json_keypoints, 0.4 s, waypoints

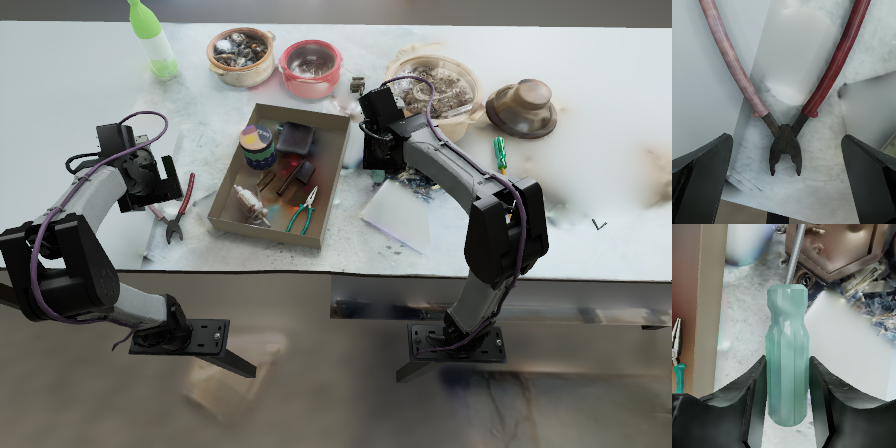R 387 -133 134, 57 3 -82, -1 -100 -4, 31. L 306 396 79, 46 16 -87, 33 -95 -1, 86. Camera -150 -46 845, 46 1 -89, 2 -100 0
{"right": {"points": [317.6, -136.9, 232.1, 386.8, -107.8, 135.1, 386.3, -158.7, 132.8]}, "left": {"points": [251.7, 376.3, 184.4, 323.7, 345.9, 79.1, 289.2, 445.9, 79.7]}}

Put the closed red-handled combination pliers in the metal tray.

{"right": {"points": [344.6, -3.4, 242.5, 417.3, 3.8, 146.8, 416.3, -16.2, 146.6]}, "left": {"points": [254.1, 377.9, 127.1, 326.6, 347.5, 21.9, 289.6, 447.6, 21.5]}}
